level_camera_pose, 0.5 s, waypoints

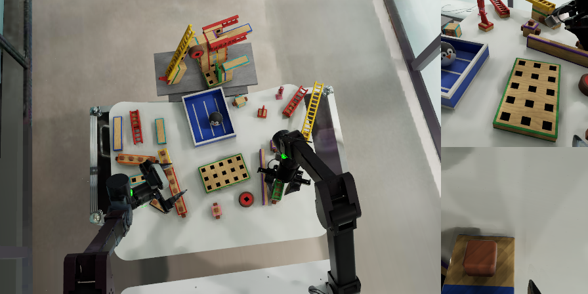R 195 1174 199, -11 89 -45, 96 -2 -26, 47. L -135 1066 221, 80 34 49, 52 -1 -85, 93. Camera 1200, 0 96 29, 100 0 0
R549793300489589455596498474047 L466767305580534549552499415093

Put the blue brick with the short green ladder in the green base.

R549794300489589456596499474016
